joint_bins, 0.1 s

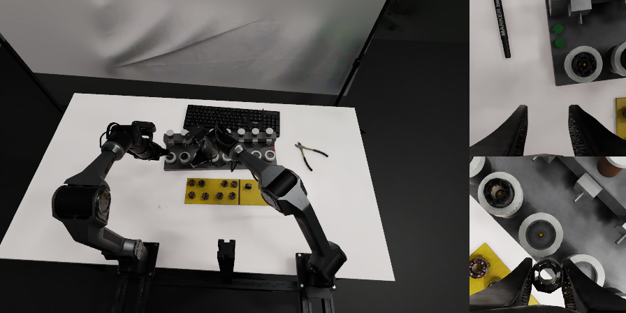R joints 47 134 -116 1 57 -3, 376 111 105, 24 29 -93, 75 -66 -1, 25. L joints 0 92 -61 -2 50 3, 339 301 139, 25 -1 -97, -4 -100 0, 33. Camera -131 -20 983, 50 1 -86, 6 -100 2

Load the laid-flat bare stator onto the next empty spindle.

128 133 121 128 131 128 29 128 128 128 128 128 128 84
